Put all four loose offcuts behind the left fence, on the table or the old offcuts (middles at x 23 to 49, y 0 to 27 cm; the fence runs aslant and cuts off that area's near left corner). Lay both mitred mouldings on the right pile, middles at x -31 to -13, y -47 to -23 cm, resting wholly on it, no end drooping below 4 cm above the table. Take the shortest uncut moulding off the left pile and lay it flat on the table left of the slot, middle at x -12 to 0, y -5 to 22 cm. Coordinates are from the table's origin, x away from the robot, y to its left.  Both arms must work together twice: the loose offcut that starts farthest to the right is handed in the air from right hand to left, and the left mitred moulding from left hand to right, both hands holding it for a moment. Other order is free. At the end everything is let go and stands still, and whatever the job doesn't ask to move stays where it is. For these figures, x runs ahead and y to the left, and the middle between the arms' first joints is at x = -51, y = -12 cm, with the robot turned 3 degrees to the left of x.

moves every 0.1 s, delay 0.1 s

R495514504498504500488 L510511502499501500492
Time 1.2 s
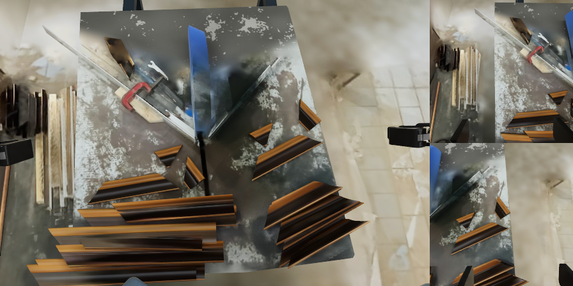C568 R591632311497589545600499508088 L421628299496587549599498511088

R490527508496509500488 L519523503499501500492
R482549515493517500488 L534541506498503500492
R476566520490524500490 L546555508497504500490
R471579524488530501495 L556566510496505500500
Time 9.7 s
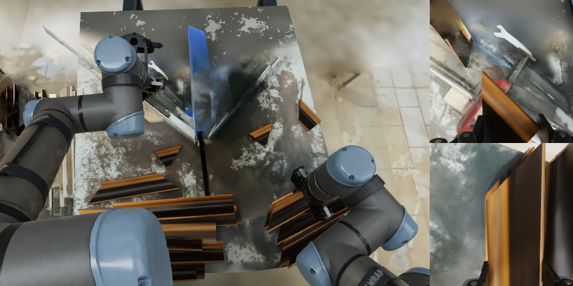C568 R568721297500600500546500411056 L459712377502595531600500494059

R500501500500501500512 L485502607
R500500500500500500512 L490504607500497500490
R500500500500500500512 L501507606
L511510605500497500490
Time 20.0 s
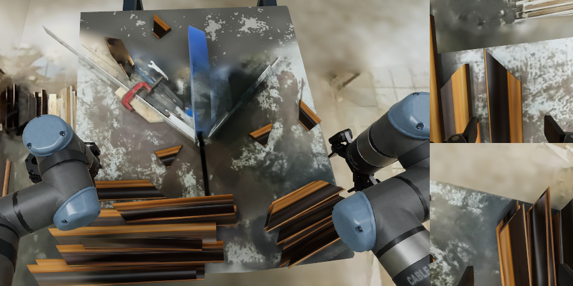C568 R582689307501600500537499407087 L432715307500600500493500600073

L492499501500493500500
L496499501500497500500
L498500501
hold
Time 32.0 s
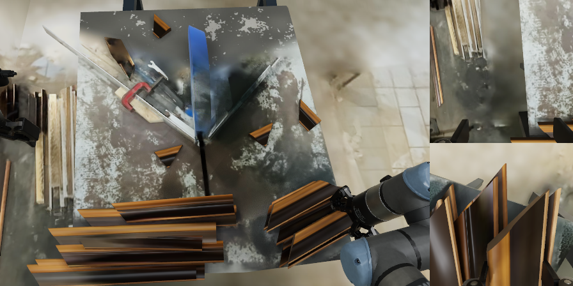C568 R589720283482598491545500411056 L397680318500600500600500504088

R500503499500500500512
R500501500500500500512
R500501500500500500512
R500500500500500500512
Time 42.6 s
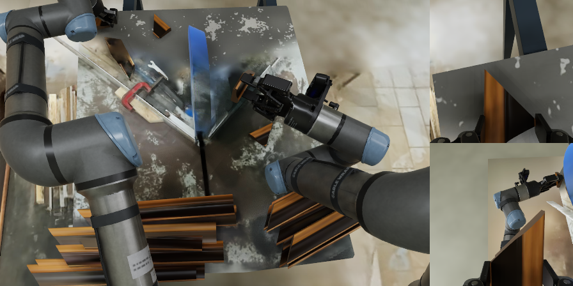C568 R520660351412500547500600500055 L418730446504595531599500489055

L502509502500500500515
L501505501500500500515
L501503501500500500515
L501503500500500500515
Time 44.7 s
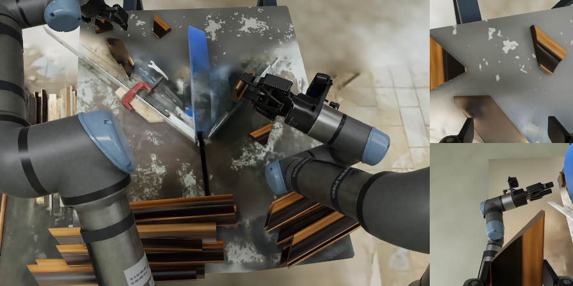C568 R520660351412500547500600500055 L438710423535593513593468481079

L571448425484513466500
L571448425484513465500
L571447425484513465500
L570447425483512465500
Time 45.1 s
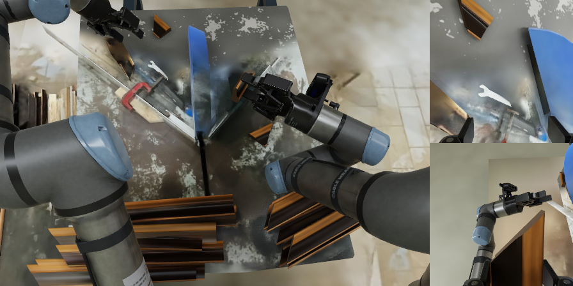C568 R520660351412500547500600500055 L453700406557582497579443478079

L570447426483512465500
L570447426483512465500
L571447426484512465500
L571447426484512465500
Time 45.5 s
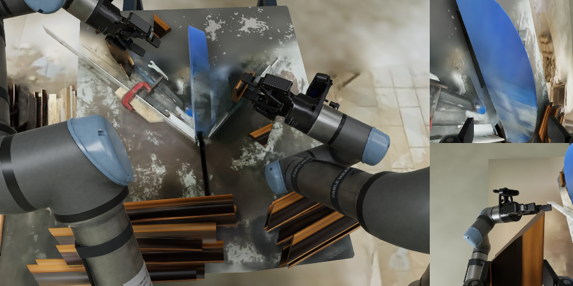C568 R520660351412500547500600500055 L470688388577560479557420481079

L570447426484512466500
L570447426485511467500
L569447427485511468500
L568448427486510470500
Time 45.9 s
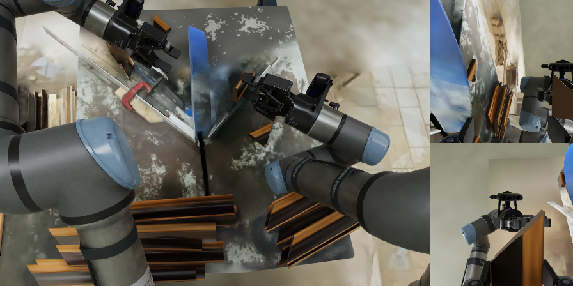C568 R520660351412500547500600500055 L489674368588528462527404490079

L562452434488509474500
L556457441490508478500
L540469458493505484500
L526479473496503490500
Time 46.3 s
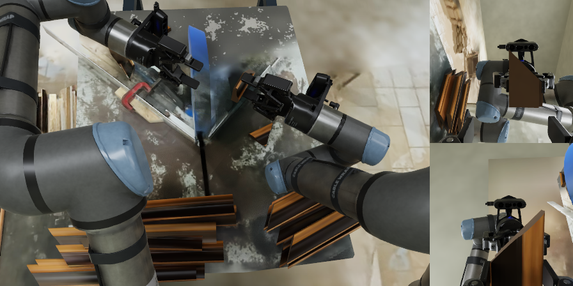C568 R520660351412500547500600500055 L504663352589505454505400499079

L514488485498502494500
L507493492
L503496496
L501498498
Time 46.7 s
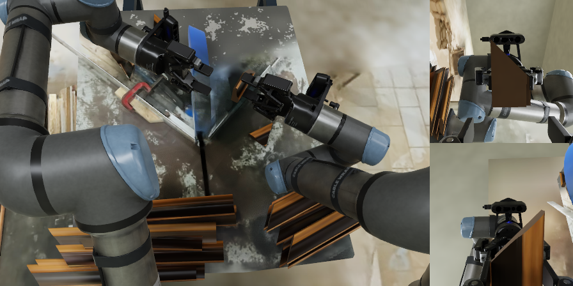C568 R520660351412500547500600500055 L507661349588500452500400501079

hold
hold
hold
hold
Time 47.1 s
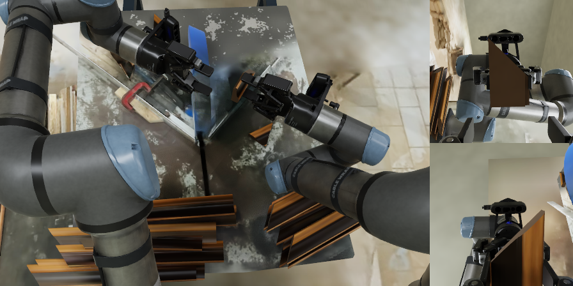C568 R520660351412500547500600500055 L507660348588500452500400501079

L515499494
L531498487499500501500
L538498483
L540498482
L532499485
L525500488
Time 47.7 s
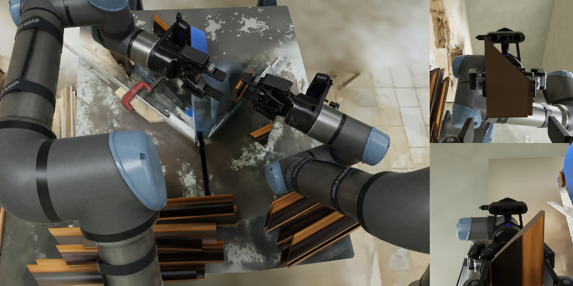C568 R520660351412500547500600500055 L515660345588500452500400501079

L516500492
L510500496
L505500498
L502500499
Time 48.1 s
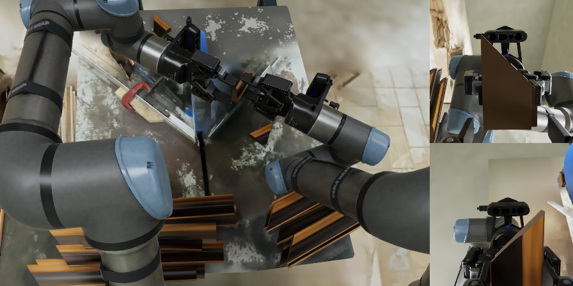C568 R520660351412500547500600500055 L520660342588500452501400501079

L501501500500499500460
L500501500500499500460
L500501501500500500460
hold
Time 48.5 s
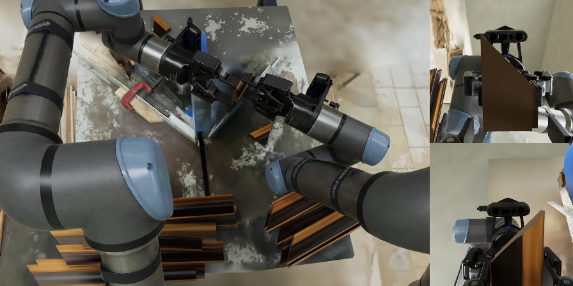C568 R520660351412500547500600500055 L520660342588500452501400501064

L500500501500500500460
L500500501500500500460
L500500501500500500460
L500500501500500500460
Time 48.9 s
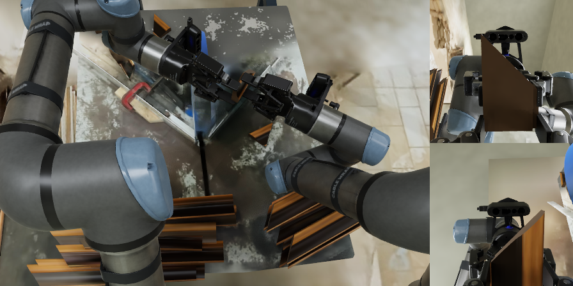C568 R520660351412500548500600500055 L520660342588500452501400501056

R500501499500500500524
R500501499500500500524
R500501499500500500524
R500501499500500500524
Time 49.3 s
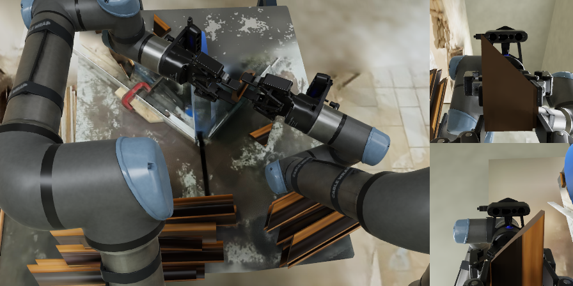C568 R520660351412500548500600500055 L520660342588500452501400501056

R500501499499500500524 L484500513500498504490
R500500500500500500509 L469500525501496508490
R513501493 L454504547501493518490
R526501486 L444508564502489526490
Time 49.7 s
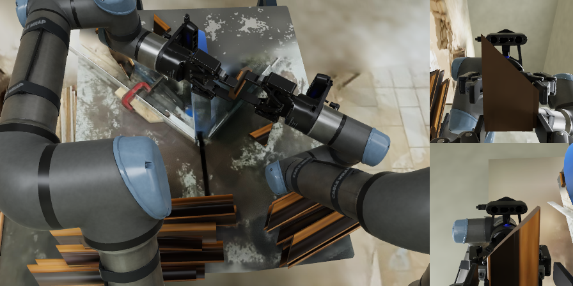C568 R520660350412500548500600500079 L516659346589504454505400501056

R543505476491504492508 L439520576503486535490
R557509468483508484508 L437531583503483540490
R562517463475512477508 L437540585504482544490
R563523459469514472508 L438547585504480547490
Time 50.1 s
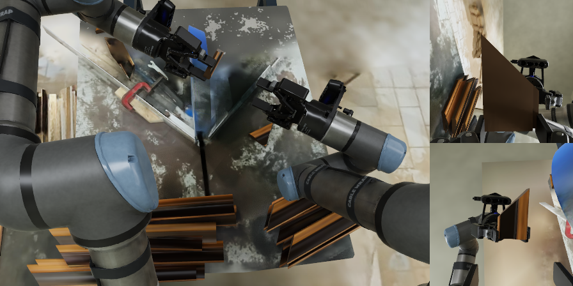C568 R529661346414508550505600494081 L504665361589527462529404501056

R562529457466515470505 L439553585504479549490
R560533456465516468500 L439557584505478550490
R558535455464516467500 L440560583505478551490
R557535455464516467500 L441564582505478551490
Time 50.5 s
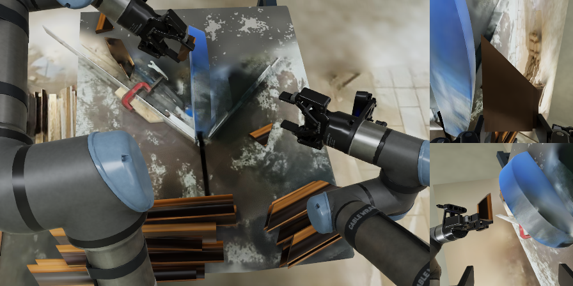C568 R543666337426541553525590466087 L489678381575562477564423505056

R556535455463516466500 L443569580505478550490
R557533454463516466500 L444571578505479549490
R557531455463517465500 L447577573505480548490
R558529454463517466500 L450582568505480546490
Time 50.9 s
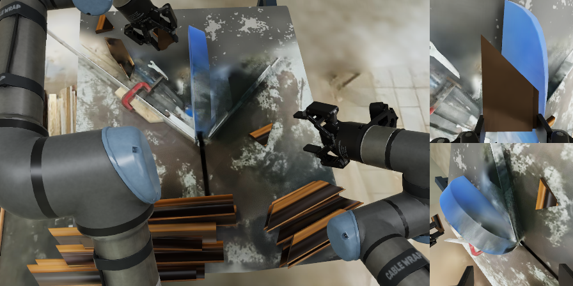C568 R557676326452577542541562433087 L474697403541591491590461518056

R559529453463517466500 L458588556505482542490
R560529453464516466500 L465593547504484538490
R559528454466515468500 L476585532503488528490
R558526455468514470500 L485576521502492518490
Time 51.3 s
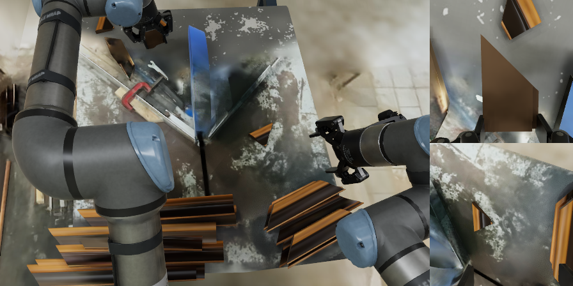C568 R569683317477595522543530415087 L465715415512599498595489529056

R544519466477510478500 L492557512501496510490
R530512477485507486500 L496542506501498505490
R517506487492504492500 L499527502
R508503494496502496500 L500517500
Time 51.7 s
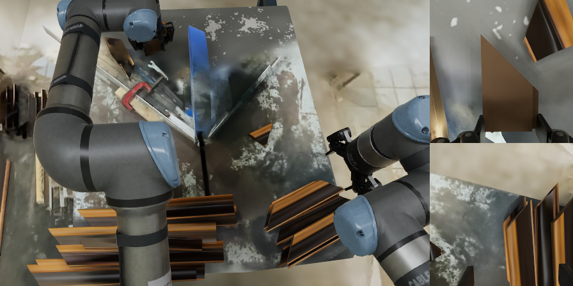C568 R581689307499600502538502407087 L462731419501600500594499534056

R504501498498501498500 L500510500500500501515
L500506499500500500515
L501504499500500500515
L501503499500500500515
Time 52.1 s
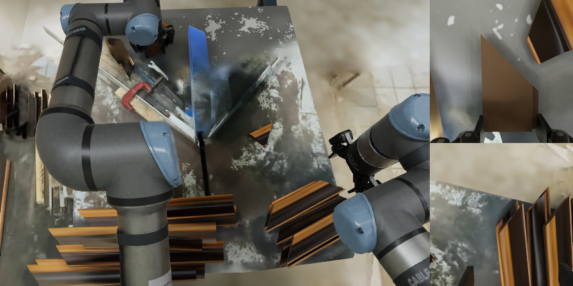C568 R582689306500600500537500407087 L462733419500600500594500534057

L501502499500500500512
hold
hold
hold
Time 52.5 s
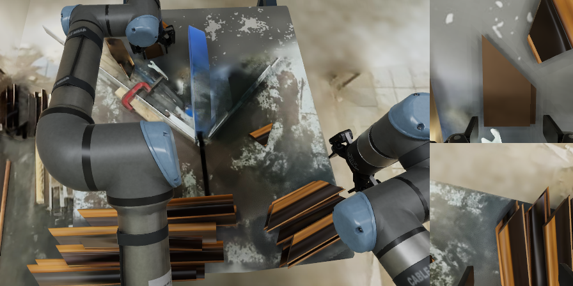C568 R582689307501600500537499407087 L462734419500600500594500534071

hold
hold
L499498501
hold
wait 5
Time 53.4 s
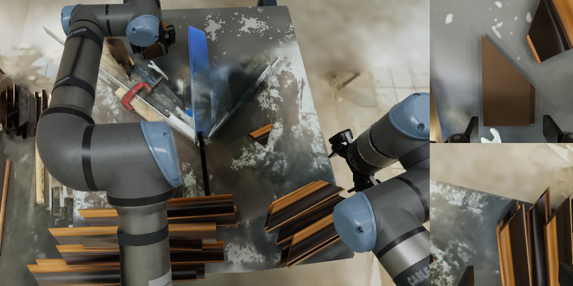C568 R582689307500600500537500407087 L462733419500600500594500534071

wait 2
L500484499
L501467498500501500500
L504442490501507501506
L506422483503513501506
L510409472504518501506
L514404463504522501506
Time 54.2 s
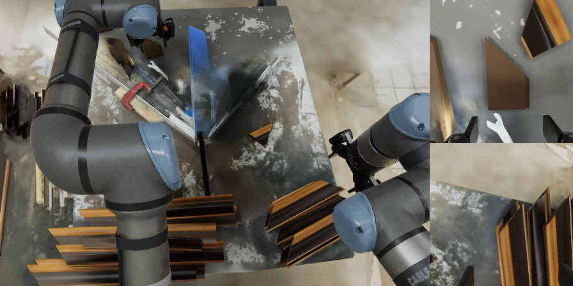C568 R582689307500600500537500407087 L462721417500600501596500530073

L518403455505525501500
L522403450506527501500
L531410442506529501500
L538417437507530500500
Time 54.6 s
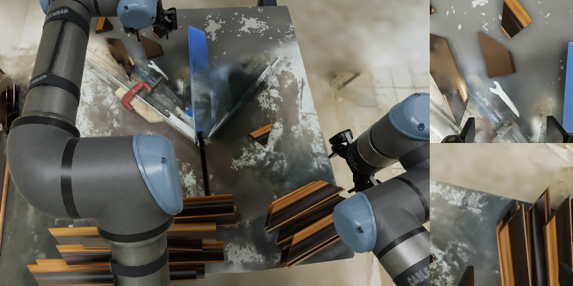C568 R582689307500600500537500407087 L466698408500600505599500510077

L549430431507531500500
L558441427507532499500
L566455424507532499500
L573466422507533498500
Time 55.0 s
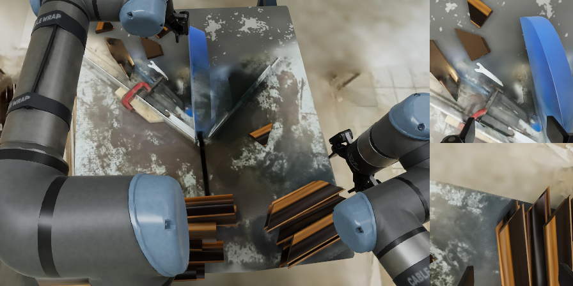C568 R582689307500600500537500407087 L478678390502599511598500481077

L578480421507533498500
L581490421507533497500
L583504424506532497500
L584515426506532496500
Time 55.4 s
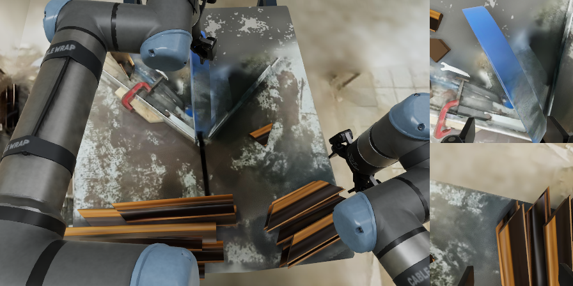C568 R582689307500600500537500407087 L494674373507599515591500458077

L583532433506532496500
L582544438505531496500
L577560448505530496500
L573571455505530495500
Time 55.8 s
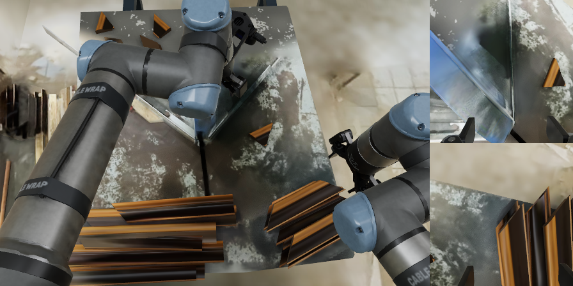C568 R582689307500600500537500407087 L514680357515597517577500436077

L567581464504528495500
L562589471503527495500
L553586477503524496500
L546580481502521496500
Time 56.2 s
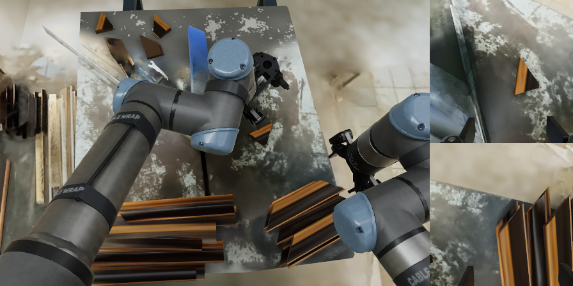C568 R582689307500600500537500407087 L530698348523596516559500420077

L533558487502515498500
L521539491501509498500
L512522494500505499500
L506512496
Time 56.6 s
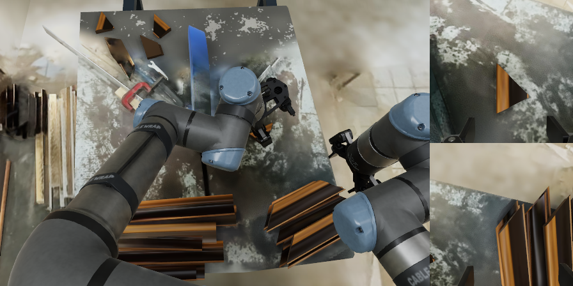C568 R582689307500600500537500407087 L539713345527595515547500412077

L504507497
L502504498
L502503498
L501502499
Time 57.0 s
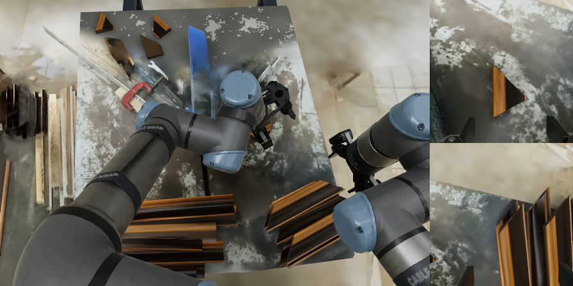C568 R582689307500600500537500407087 L540715345528595514546500411077

hold
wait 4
L504512502
L508526504
L512540506
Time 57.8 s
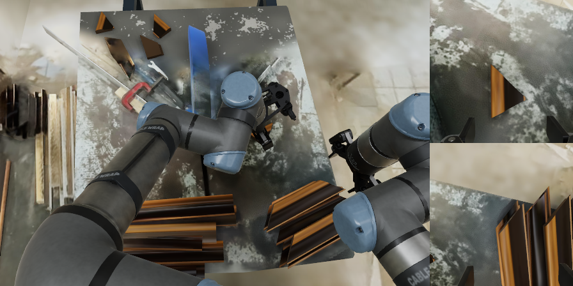C568 R582689307500600500537500407087 L540717344528595514546499411077

L515551508500499500500
L515549508
L513544507
L510533505
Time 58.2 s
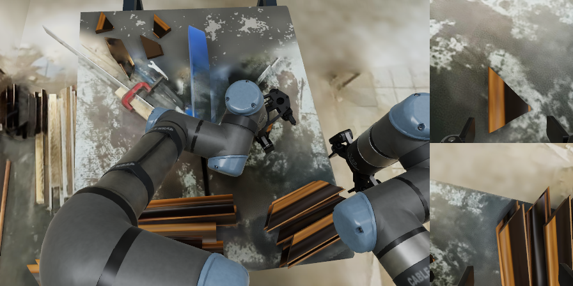C568 R582689307500600500537500407087 L543727346528595514547499412077

L507523504
L505514503
L503508502
L502504502
